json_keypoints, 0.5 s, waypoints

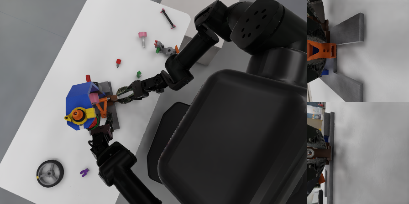R 397 -91 30, 71 50 -50, -58 82 -1, 18. L 427 5 40, 43 -61 -67, 82 57 0, 30. Camera 161 16 958, 7 -16 -98, -93 -38 0
{"right": {"points": [311.5, -150.1, 90.3, 407.8, -106.0, 30.8, 385.9, -75.1, 30.2]}, "left": {"points": [376.0, 78.3, 120.1, 447.5, 19.7, 39.7, 406.7, -8.9, 39.7]}}

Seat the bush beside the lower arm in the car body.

{"right": {"points": [311.5, -150.4, 90.0, 402.7, -98.9, 30.6, 391.1, -82.6, 30.3]}, "left": {"points": [380.5, 82.1, 119.3, 439.7, 15.2, 38.5, 423.3, 3.7, 38.5]}}
